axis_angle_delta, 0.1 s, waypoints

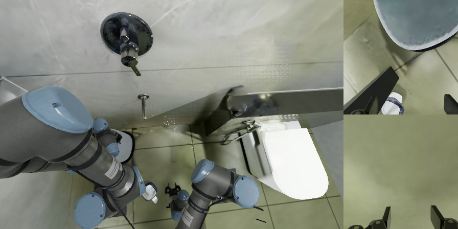R -27 -47 46, 54 0 -84, 0 100 0, 56. L 266 327 488, -23 5 -97, 79 -58 -22, 87. Camera 121 26 1457, 34 -9 -94, -9 -99 6

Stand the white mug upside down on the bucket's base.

right position: 0.0 0.0 0.0; rotation: -0.35 -0.94 0.03 0.2; gripper: 5.6
left position: -0.8 0.5 2.2; rotation: -0.12 0.51 -0.85 2.4; gripper: 8.7
